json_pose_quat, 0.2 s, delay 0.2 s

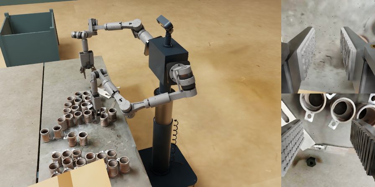R 499 -292 231, 0 -1 -100, 100 5 0, 48. L 523 94 130, 1 0 -100, 8 -100 0, 26. Base. Camera 711 1474 1260, -28 -78 -56, -94 33 0
{"right": {"position": [0.499, -0.292, 0.231], "rotation": [0.005, 0.690, 0.724, -0.003], "gripper": 0.048}, "left": {"position": [0.523, 0.094, 0.130], "rotation": [0.002, -0.999, -0.040, -0.004], "gripper": 0.026}, "base": [0.000, 0.000, 0.000]}

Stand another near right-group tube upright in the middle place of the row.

{"right": {"gripper": 0.050}, "left": {"position": [0.477, 0.053, 0.127], "rotation": [-0.004, -0.999, 0.038, -0.001], "gripper": 0.028}}
